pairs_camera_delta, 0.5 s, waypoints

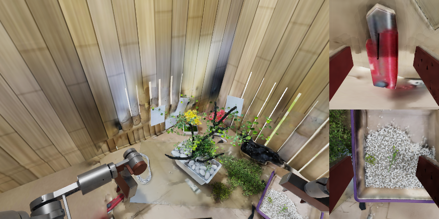R 572 379 696, 24 54 81, 71 46 -52, 62. L -232 460 844, -26 86 44, 66 49 -57, 60. Base. Camera 930, 0 -76 -65

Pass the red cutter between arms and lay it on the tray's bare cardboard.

R: rotation rx=+0.1 ry=+0.0 rz=+0.1 grip=-1 | L: position x=-2 y=+5 z=+3 rotation rx=+0.0 ry=-0.1 rz=-0.1 grip=-60 | base forward=+0 left=+0 turn_left=+0.0
